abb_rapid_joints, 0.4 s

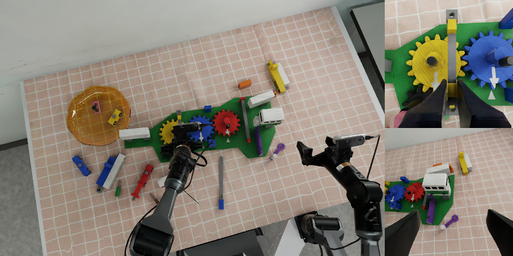R joints -17 49 -46 20 46 -16, 253 -317 259, 73 3 -68, -9 -99 -14, 89. L joints -32 113 -75 21 29 -40, 415 67 67, 48 -9 -87, -18 -98 0, 12. Camera 167 97 1180, 25 -7 -97, -27 -96 0
T_ROB_R: MoveAbsJ [-16.8,48.8,-45.5,19.6,46.4,-16.5], vmax, fine, tool0;
T_ROB_R: g_MoveTo 89.5;
T_ROB_L: MoveAbsJ [-32.4,112.8,-75.3,20.8,29.3,-39.6], vmax, fine, tool0;
T_ROB_L: g_MoveTo 11.6;

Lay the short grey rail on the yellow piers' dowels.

T_ROB_R: g_MoveTo 89.9;
T_ROB_L: MoveAbsJ [-32.8,112.9,-74.5,22.6,28.5,-41.8], vmax, fine, tool0;
T_ROB_L: g_MoveTo 0.0;
